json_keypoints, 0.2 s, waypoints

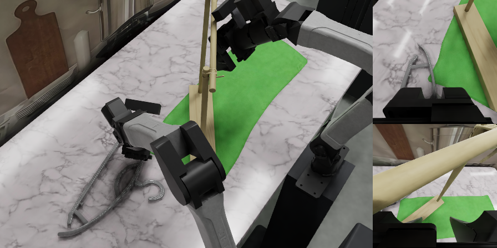R 336 -219 226, 73 0 -69, 1 -100 2, 74. L 415 60 13, 21 -45 -87, -90 -43 0, 11. Camera -77 499 1021, 37 -48 -80, -79 -61 0
{"right": {"points": [248.6, -218.7, 308.4, 335.1, -172.0, 225.1, 336.2, -266.0, 226.6]}, "left": {"points": [388.9, 113.9, 117.5, 400.7, 53.2, 13.5, 428.4, 66.2, 13.5]}}

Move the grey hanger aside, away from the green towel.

{"right": {"points": [248.6, -218.7, 308.4, 335.1, -172.0, 225.0, 336.2, -266.0, 226.5]}, "left": {"points": [390.3, 117.6, 116.5, 408.2, 59.5, 12.6, 426.2, 68.2, 12.8]}}
